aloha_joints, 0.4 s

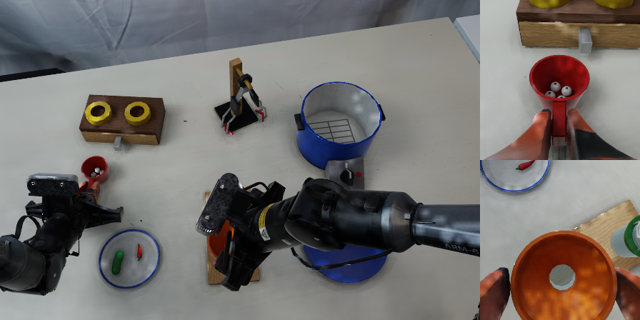R joints 53 92 -51 3 26 -3, 222 0 120, 28 38 -88, 80 -60 0, 75. L joints 5 122 -32 15 -53 -4, 408 235 28, 83 -24 -51, -28 -96 0, 9. Camera -9 39 743, 50 -11 -86, -21 -98 0
[0.088, 2.135, -0.556, 0.268, -0.933, -0.064, 0.09, 0.927, 1.607, -0.894, 0.054, 0.452, -0.049, 0.76]

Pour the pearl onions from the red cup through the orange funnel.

[0.079, 1.988, -0.540, 0.296, -0.812, -0.106, 0.00, 0.927, 1.606, -0.894, 0.054, 0.452, -0.049, 1.00]
